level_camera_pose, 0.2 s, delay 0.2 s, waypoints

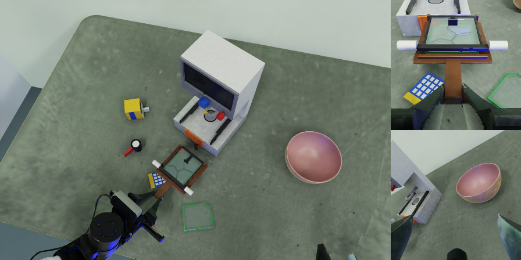R 268 587 6, 0 30 95, 83 54 -17, 88. L -100 717 144, 56 47 68, 77 1 -64, 18. Camera 787, -1 91 42, 100 1 0
R567647251500530595583554483088 L475679286556547568577501436018

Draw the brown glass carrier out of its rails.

L494681276556542571578501438000
